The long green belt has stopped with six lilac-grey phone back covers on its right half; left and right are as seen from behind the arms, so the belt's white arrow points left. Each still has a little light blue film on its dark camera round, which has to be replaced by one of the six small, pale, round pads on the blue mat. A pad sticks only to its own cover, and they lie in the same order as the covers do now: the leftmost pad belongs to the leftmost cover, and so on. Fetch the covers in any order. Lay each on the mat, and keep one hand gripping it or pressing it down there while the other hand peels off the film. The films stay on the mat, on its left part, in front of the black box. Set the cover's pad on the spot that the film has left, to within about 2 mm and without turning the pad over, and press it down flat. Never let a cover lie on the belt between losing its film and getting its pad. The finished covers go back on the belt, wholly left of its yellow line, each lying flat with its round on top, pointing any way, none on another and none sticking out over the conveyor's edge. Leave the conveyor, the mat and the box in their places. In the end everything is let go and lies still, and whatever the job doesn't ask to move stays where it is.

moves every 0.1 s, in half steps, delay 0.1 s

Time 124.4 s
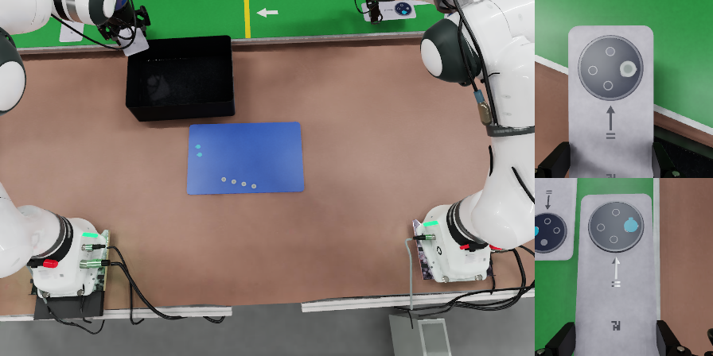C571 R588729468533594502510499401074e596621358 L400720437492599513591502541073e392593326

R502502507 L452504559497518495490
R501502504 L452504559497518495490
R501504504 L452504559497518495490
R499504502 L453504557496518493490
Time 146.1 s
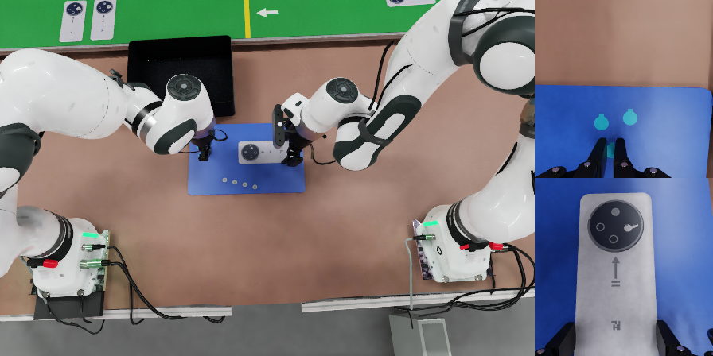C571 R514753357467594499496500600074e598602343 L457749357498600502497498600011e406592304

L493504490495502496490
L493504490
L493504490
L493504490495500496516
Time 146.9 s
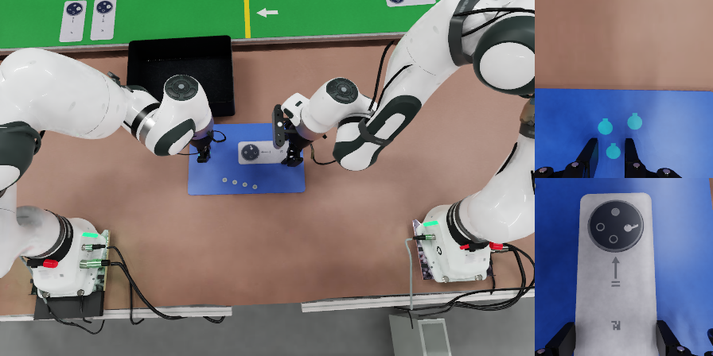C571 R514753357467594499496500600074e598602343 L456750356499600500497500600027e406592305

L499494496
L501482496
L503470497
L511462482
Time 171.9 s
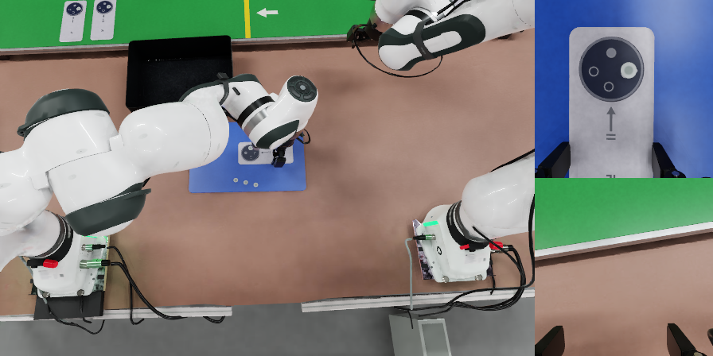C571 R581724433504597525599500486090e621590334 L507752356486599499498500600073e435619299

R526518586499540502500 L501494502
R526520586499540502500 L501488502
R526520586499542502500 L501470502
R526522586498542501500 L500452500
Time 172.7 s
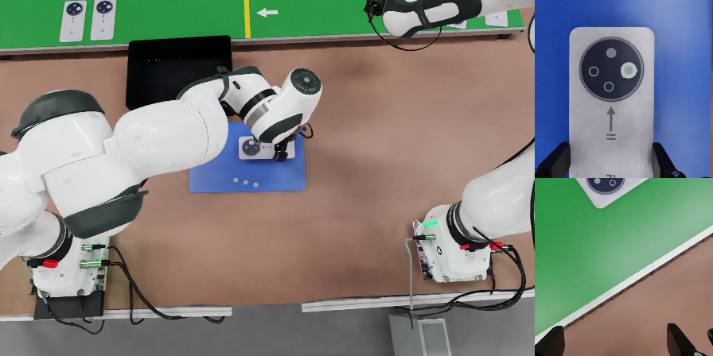C571 R595723450513597522587499451090e621595343 L509745358485599501498499600073e434617297

R507524562499530504500 L491404487
R507522558499528504500 L486418490
R511522565499532504500 L485426494
R515524571499536504500 L483436495
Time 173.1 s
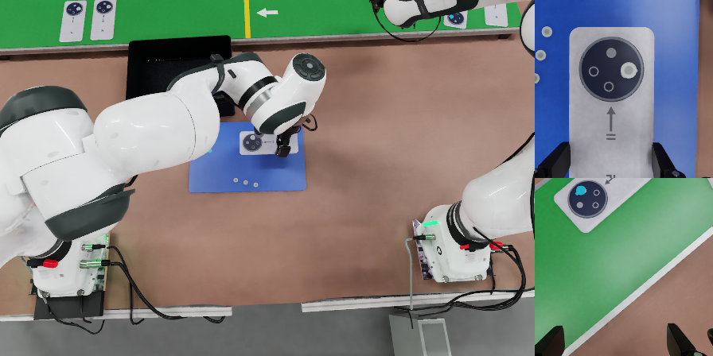C571 R599723456515597520580499441090e621598347 L510733357487599499498501600073e431612296

R521524579499540504500 L482454497
R526526584499542504500 L482468499
R526528586499542504500 L482478499
R527528587499542504500 L479482500
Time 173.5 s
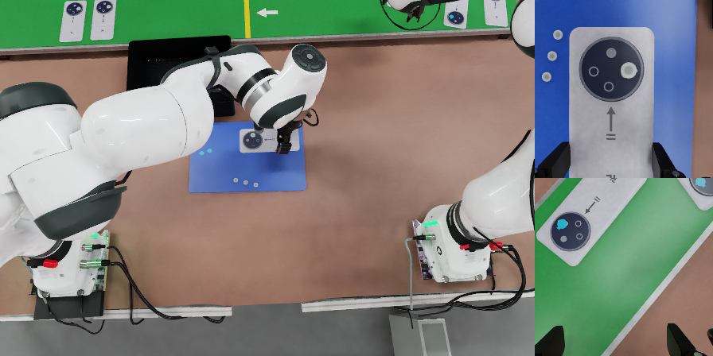C571 R606723463518597516568499427090e621602351 L510729356487599498497502600073e429610296

R525528588499542504500 L481484501
R525528588499542504500 L482484499e489486488
R525530588499542504500 L485486496e491488487
R527532589499544502500 L488492497
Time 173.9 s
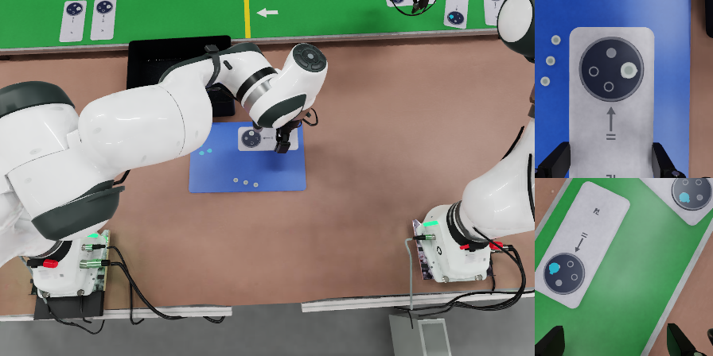C571 R613723472520597511552499415090e621608357 L509727357486599499499501600073e428609295

R527534589501544502500 L493498496
R527538589501542502500
R513538572501530502500
R510540567501528502500 L503502503
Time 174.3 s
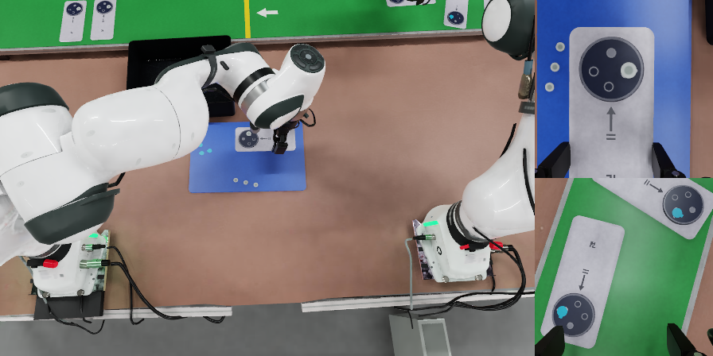C571 R620723481521598507534499406090e622617364 L507726356485599499498501600073e427608294

R509540563501526502500 L505502504
R510538559501526502500 L506502502
R505534549501520502500 L506502502
R502536546501518502500 L506502502
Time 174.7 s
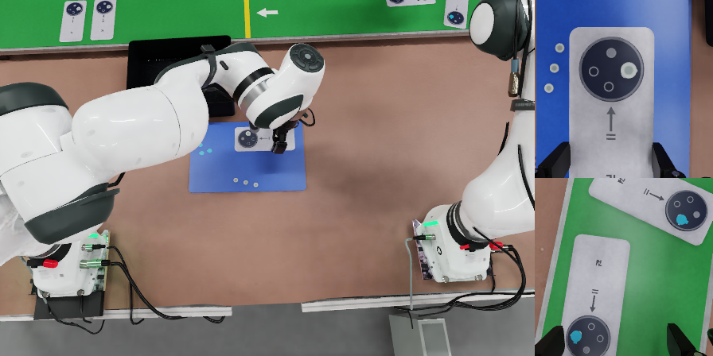C571 R624725488522598504522499402090e622625369 L507726356485599499498501600073e427608294

R501536542501516502500 L506502502
R499534539501516502500 L506502502
R500534537501514502500 L506502502
R498536535501514502500 L506502502
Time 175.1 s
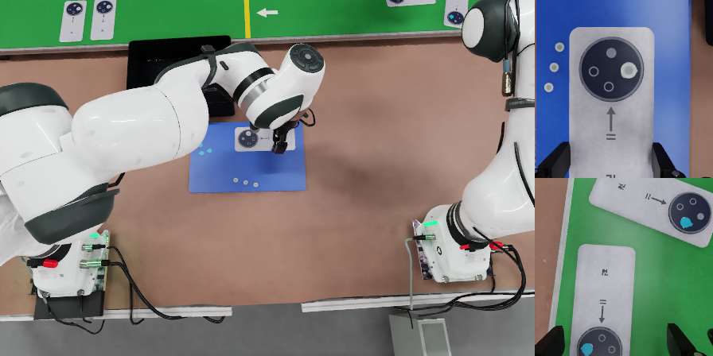C571 R625725490521598502517499401090e622631372 L507726356485599499498500600073e427608294

R499536533501514502500 L504502501e507508490
R499536533503514503500 L504502501e507508490
R498534531503510503500 L504504501
R493534525504508501500 L503508497
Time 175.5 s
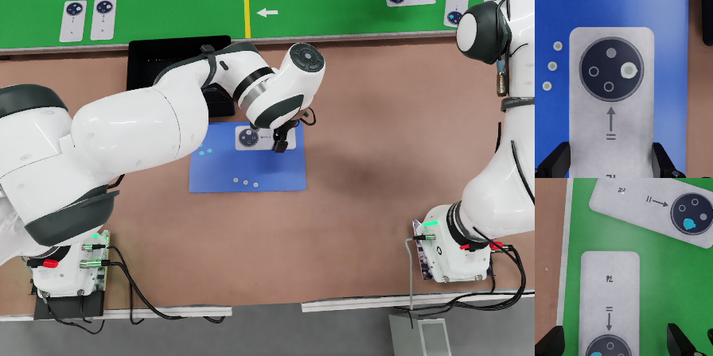C571 R627726493521598501511499401090e623636374 L508725356486599501498499600073e428608293

R491532518 L501510496
R489530516 L500506500
R488528513
R488526513
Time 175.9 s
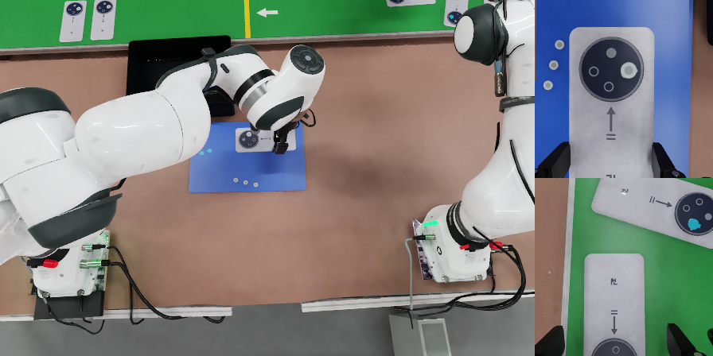C571 R627727494521598502510500401090e623638374 L507727356486599500497500600073e428608293

R490524512 L504496501
R492518512 L504496499
R493506510
R496498507
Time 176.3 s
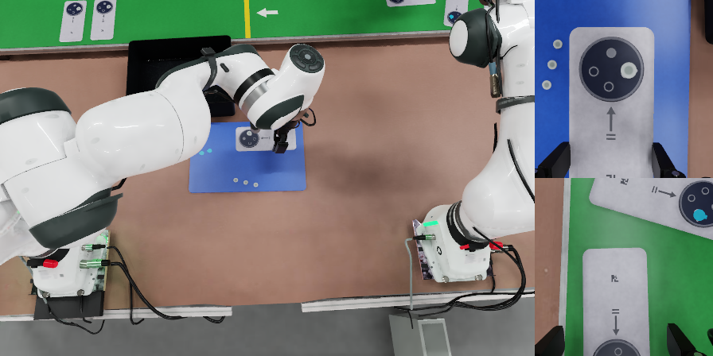C571 R626731495521598502509500400090e622642375 L508727356486599500498500600073e428608293

R499492502
R502492499
R504494495
R504496495
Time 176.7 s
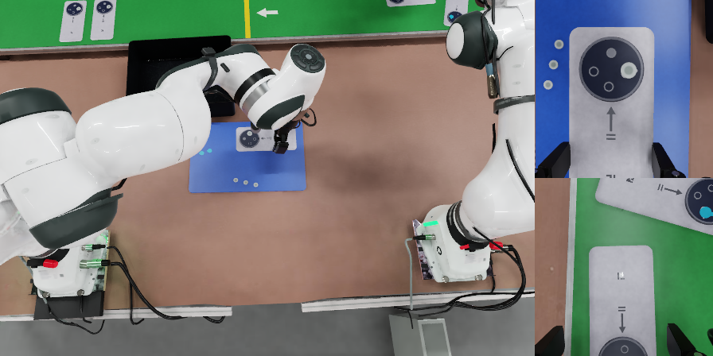C571 R626730496521598503509501400090e622643376 L508726356486599499498500600073e428609293

R502498494
R502498494
R502498494
R502498494
R502498494
R502498494
R501498496
R499498496
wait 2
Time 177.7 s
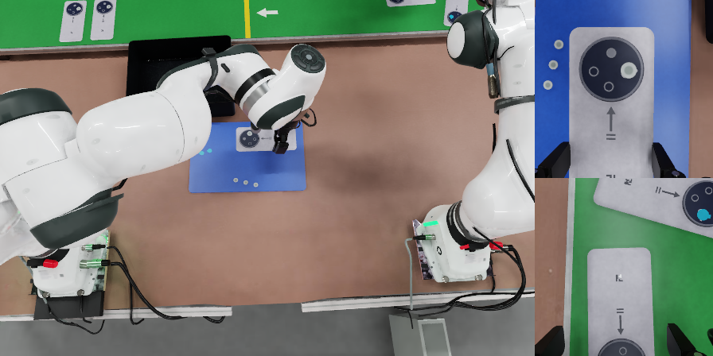C571 R626730495521598502508500400090e622643375 L508727356486599500498500600073e429609293

hold
hold
hold
R497502503
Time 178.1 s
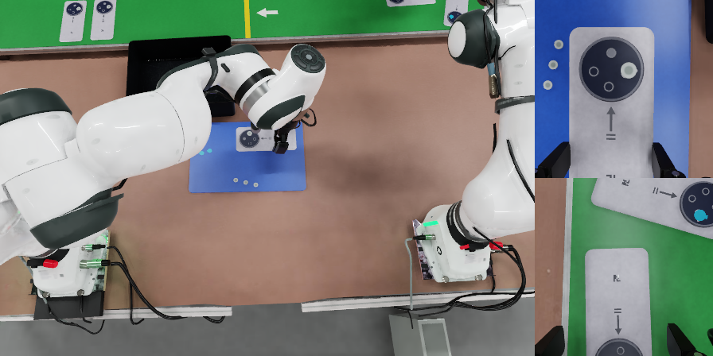C571 R626730495521598502508500400090e622642375 L508726356486599500498500600073e428609293

R497508503 L498484501
R499514502 L497470503
R499528502 L481460515500506500490
R501540502 L467456528500512500490
R501548504 L448464537500518500490
R502550509 L436472544500522500490
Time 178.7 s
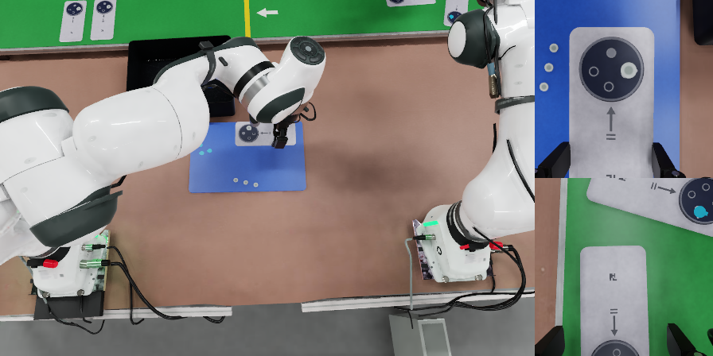C571 R626733494521598501509499400090e622642375 L507723360486599500500500600073e428608293

R501546511 L425482545500524500490
R503544513 L420488546500524500490
R502536515 L422490547502526499490
R502528515 L424492547502526499490
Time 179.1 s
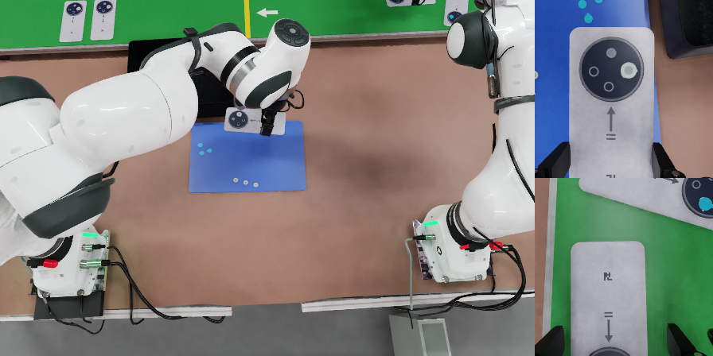C571 R626738493521598500509499400090e622644376 L498721369486599500511502599073e425605296

R502522515 L425490545504526499490
R501516517 L425490543504526499490
R501514517 L427490544504528499490
R501514517 L427490544502528499490
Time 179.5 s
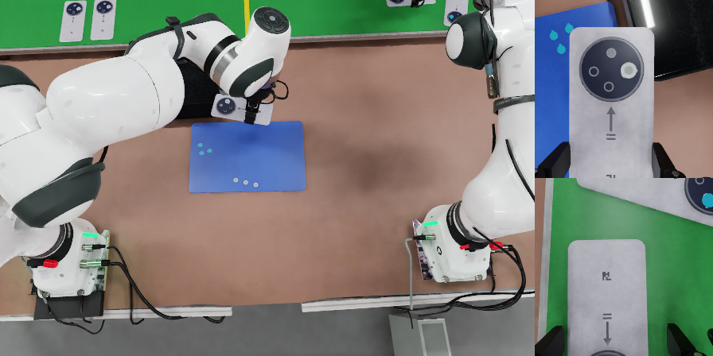C571 R626739493521598500509498400090e622644376 L489721377486599502522502597073e422602299

R501514517504502501493 L427490544502528499490
R502512515502502501493 L429490544502528499490
R503508513502502501491 L429490544504528499490
R501504511 L430490543504528499490
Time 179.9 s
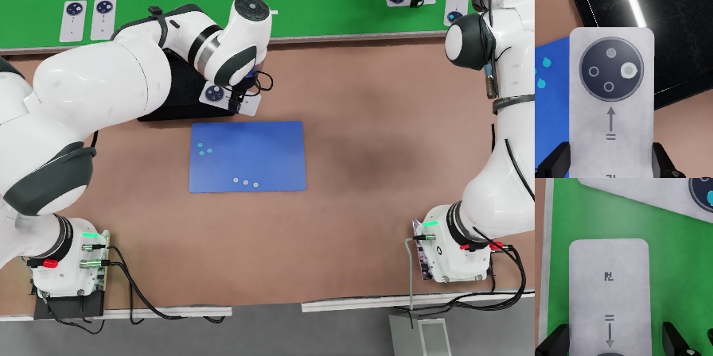C571 R626741494520598501509499400083e622646376 L481721384486599502532502595073e419601302

R500500506500500500494 L432490543504528499490
L432490541502528499490
R499496496498500499493 L432490543503528497490
R500498494 L432490543503528497490
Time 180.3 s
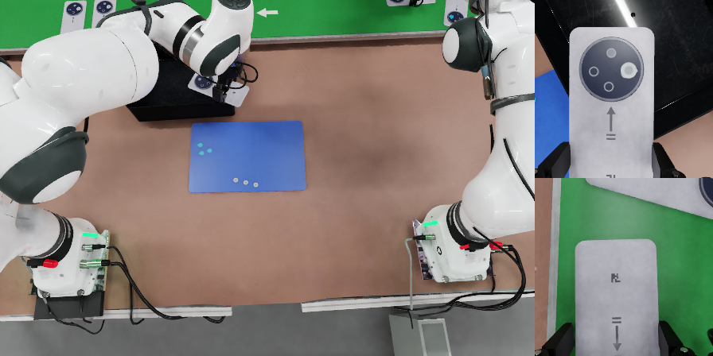C571 R626741496520598502508501400077e622649377 L471721394487599504544502590073e416599305

R500498494498500499484 L432490543504528499490
R500500494498500499486 L433490539504528499490
R500500494498500499487 L435490540504528499490
R500500494498500499487 L437490540504528499490
